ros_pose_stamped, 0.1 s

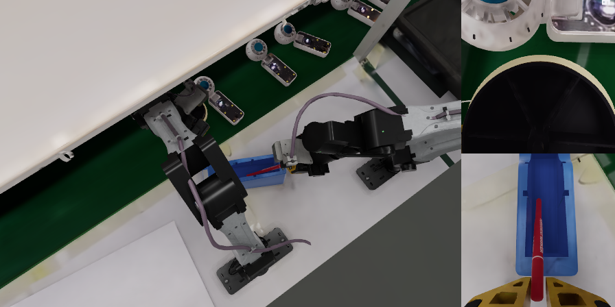R 147 31 126, 24 49 -84, 90 -44 -1, 9. L 421 157 30, 13 -44 -89, -97 -25 -1, 88. Camera 98 243 896, 19 -13 -97, -57 -82 0
right_pose: {position: {x: 0.1467, y: 0.0313, z: 0.1262}, orientation: {x: -0.815, y: -0.505, z: -0.239, w: 0.153}}
right_gripper: {position: 0.0085}
left_pose: {position: {x: 0.4210, y: 0.1572, z: 0.0296}, orientation: {x: 0.768, y: -0.596, z: 0.189, w: 0.138}}
left_gripper: {position: 0.0879}

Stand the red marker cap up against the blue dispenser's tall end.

right_pose: {position: {x: 0.1453, y: 0.0331, z: 0.1539}, orientation: {x: -0.841, y: -0.499, z: -0.190, w: 0.090}}
right_gripper: {position: 0.0000}
left_pose: {position: {x: 0.4250, y: 0.1721, z: 0.0770}, orientation: {x: 0.736, y: -0.609, z: 0.265, w: 0.134}}
left_gripper: {position: 0.0760}
